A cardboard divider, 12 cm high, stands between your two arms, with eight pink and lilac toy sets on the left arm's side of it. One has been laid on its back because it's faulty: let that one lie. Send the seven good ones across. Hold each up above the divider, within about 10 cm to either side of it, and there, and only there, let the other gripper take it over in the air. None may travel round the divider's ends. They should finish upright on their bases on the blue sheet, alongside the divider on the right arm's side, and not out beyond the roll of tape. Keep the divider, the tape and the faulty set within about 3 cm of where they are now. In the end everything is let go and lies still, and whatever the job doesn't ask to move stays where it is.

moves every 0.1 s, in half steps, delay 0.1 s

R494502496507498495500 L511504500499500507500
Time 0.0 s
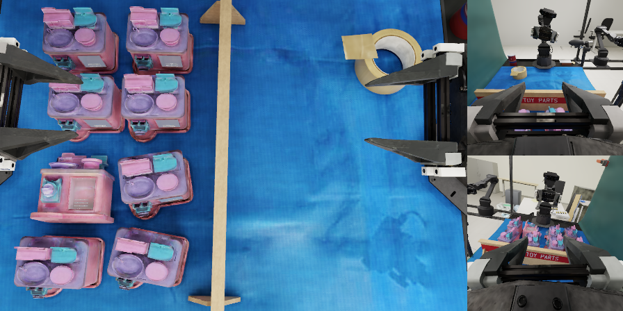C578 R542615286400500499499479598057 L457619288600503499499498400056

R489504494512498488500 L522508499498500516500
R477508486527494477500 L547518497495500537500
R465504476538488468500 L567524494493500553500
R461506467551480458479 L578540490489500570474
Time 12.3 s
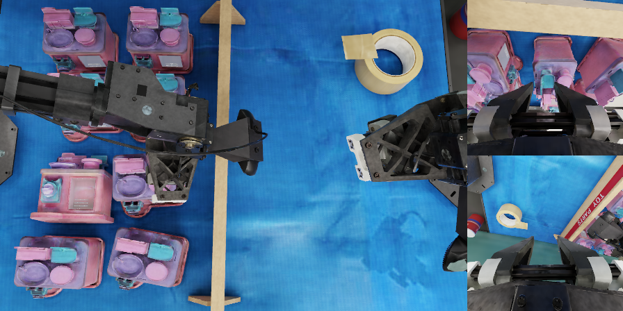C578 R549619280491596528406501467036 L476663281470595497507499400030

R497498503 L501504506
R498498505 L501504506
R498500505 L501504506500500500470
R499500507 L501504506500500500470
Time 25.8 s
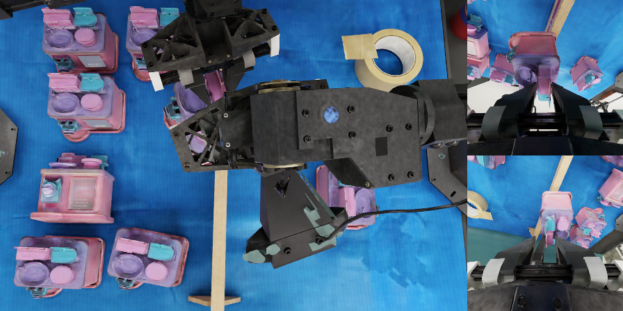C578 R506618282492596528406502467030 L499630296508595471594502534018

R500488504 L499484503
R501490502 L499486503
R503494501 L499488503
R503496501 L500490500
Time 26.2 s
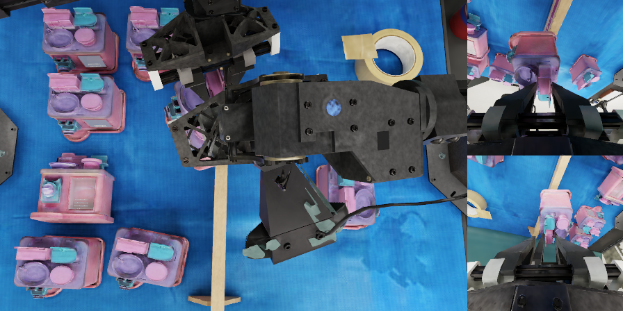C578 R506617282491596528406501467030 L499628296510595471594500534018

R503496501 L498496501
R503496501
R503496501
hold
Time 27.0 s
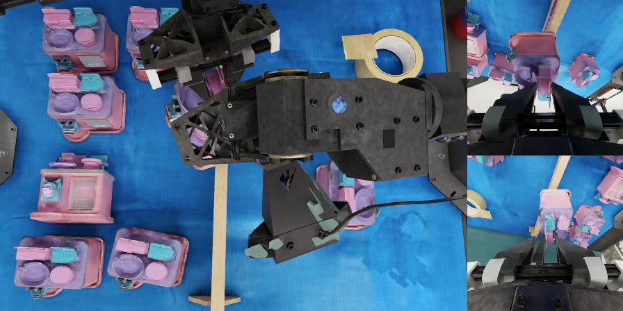C578 R506617283491595528406501467030 L499628296510595471594500534018

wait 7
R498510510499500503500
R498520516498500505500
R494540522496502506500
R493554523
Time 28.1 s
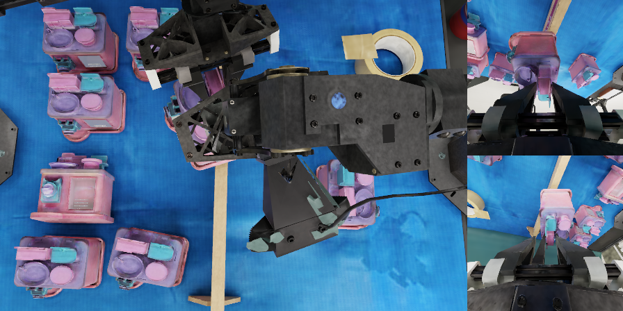C578 R506620285489596527406499466030 L499628296510595471594500534018

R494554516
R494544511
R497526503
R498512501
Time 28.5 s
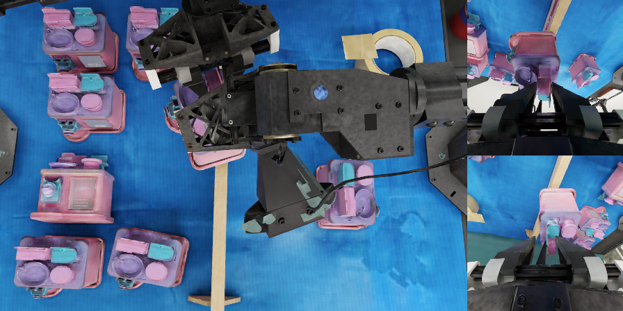C578 R505628288489596527406498466030 L499628296510595471594500534018

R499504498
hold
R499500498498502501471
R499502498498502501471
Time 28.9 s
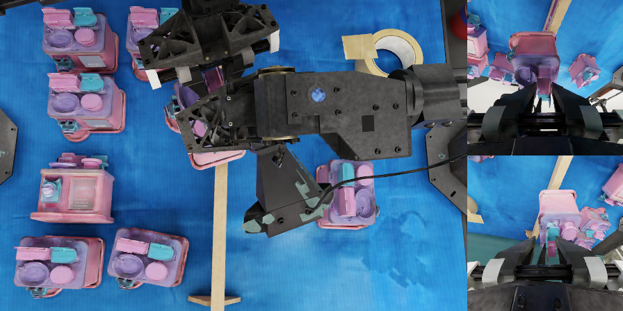C578 R505628287488596526406498466009 L499628296511595471594500534018

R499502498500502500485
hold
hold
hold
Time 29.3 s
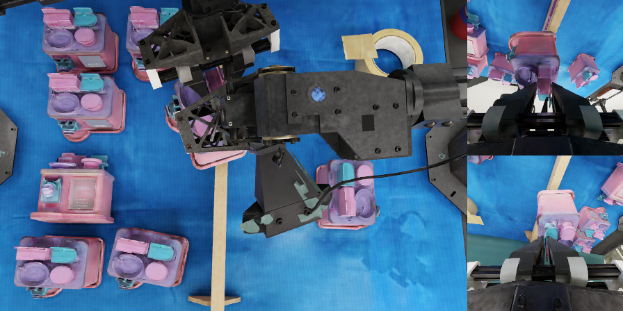C578 R505628287488596526406497467002 L499628296511595471594500534018

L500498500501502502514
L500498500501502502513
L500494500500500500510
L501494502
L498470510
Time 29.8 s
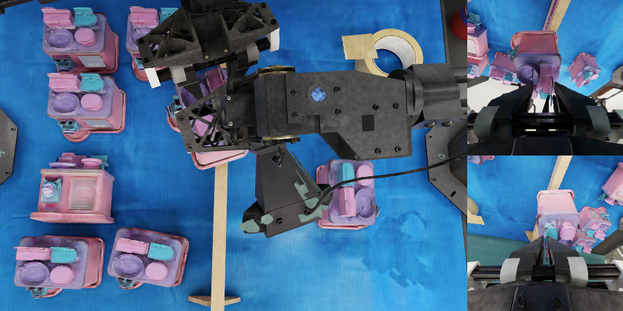C578 R505629288489596527406498467002 L498627296510595471594500534029

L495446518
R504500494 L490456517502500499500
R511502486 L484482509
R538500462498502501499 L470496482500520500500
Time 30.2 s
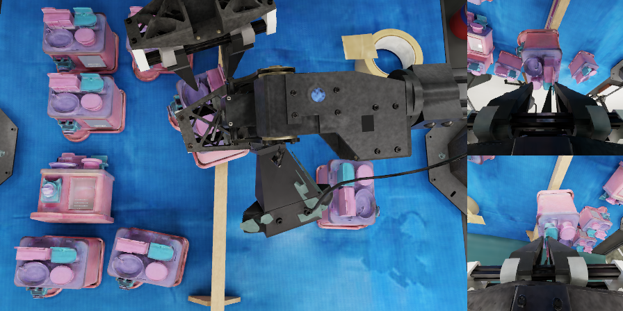C578 R507630287491596527405499469002 L496619298510595471595499531030

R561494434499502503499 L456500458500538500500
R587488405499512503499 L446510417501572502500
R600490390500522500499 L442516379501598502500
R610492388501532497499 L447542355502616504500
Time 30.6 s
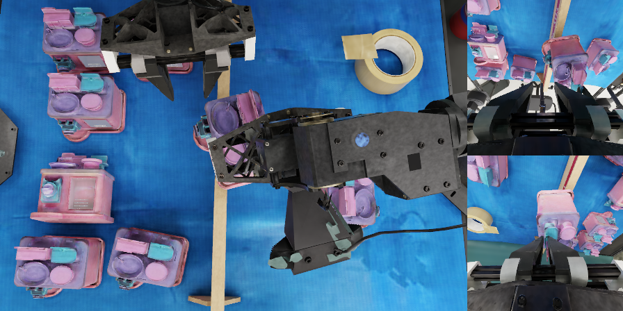C578 R519629274492596528402499479002 L488620287500595470600498494030

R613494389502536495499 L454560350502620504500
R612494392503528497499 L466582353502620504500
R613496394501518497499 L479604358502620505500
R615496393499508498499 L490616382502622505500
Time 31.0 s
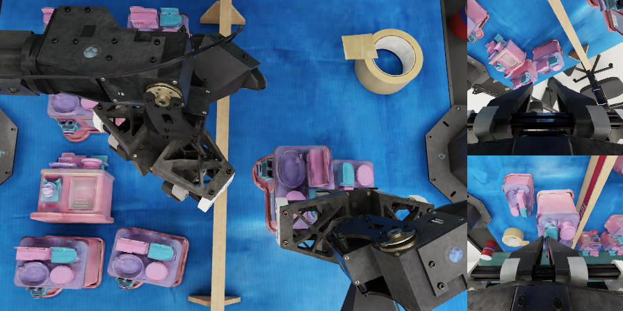C578 R538628255500595530400500500002 L482630261480596479567497426030

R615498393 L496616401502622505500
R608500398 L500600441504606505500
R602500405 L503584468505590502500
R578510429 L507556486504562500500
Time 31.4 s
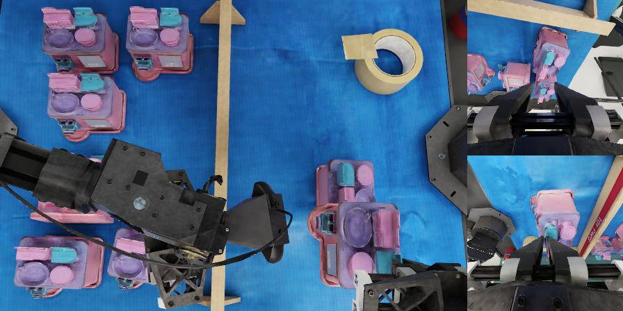C578 R558628235501595530400500502002 L481647248470596499498498400030

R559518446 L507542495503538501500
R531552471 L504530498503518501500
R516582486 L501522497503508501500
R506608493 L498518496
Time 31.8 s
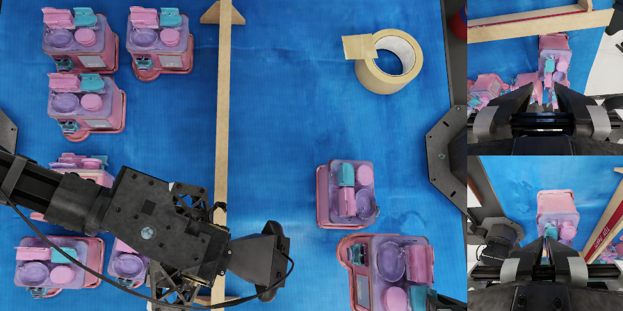C578 R563638231500595530400500501002 L482649248472596503487499401030

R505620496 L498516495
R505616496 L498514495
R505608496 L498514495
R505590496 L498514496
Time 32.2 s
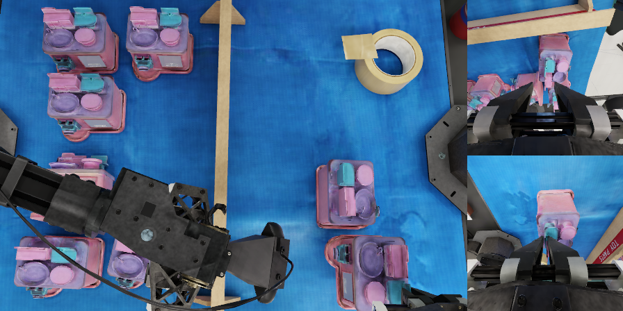C578 R563654231500596529400499501002 L482650248471596503486499401030

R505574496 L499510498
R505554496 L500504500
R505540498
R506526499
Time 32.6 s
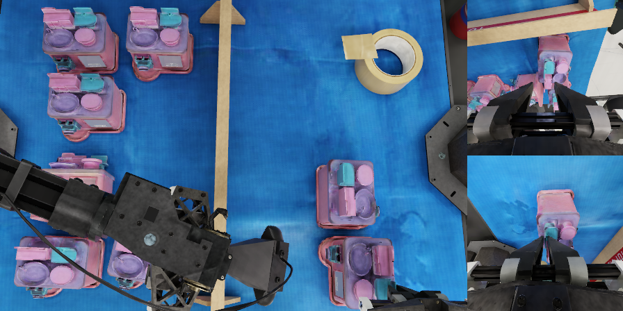C578 R563662231500596529400499501002 L482651248471596504486500401030

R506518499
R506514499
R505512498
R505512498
